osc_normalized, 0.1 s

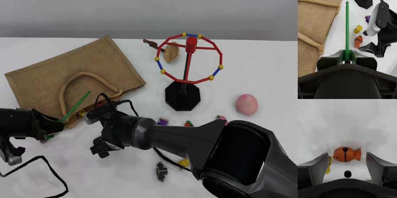R 283 117 36, 28 16 -95, -51 86 -1, 69. L 282 261 133, 30 -62 -73, -61 -71 35, 18. Camera 4 1 698, 54 4 -84, 3 -100 -2

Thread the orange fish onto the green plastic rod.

[0.002, 0.002, -0.017, 0.000, 0.000, 0.000, -0.41, 0.000, 0.000, 0.000, 0.000, 0.000, 0.000, 0.99]
